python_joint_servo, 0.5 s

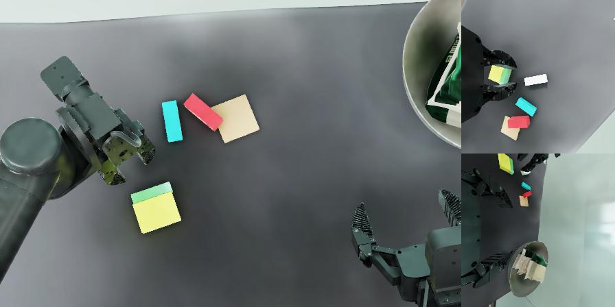R joints 59 -13 -4 -144 -9 25 -2, 268 -235 210, 81 9 -58, 13 -99 2, 105. L joints -20 26 -35 -80 122 29 83, 358 158 54, -11 -7 -99, 59 -81 -1, 39. Camera 153 6 1215, 18 -1 -98, -5 -100 0
right.servo_j([1.032, -0.230, -0.063, -2.518, -0.160, 0.437, -0.031])
right.gripper.move(0.105)
left.servo_j([-0.351, 0.446, -0.603, -1.397, 2.137, 0.498, 1.451])
left.gripper.move(0.039)

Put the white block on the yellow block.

left.servo_j([-0.478, 0.427, -0.614, -1.194, 2.221, 0.482, 1.412])
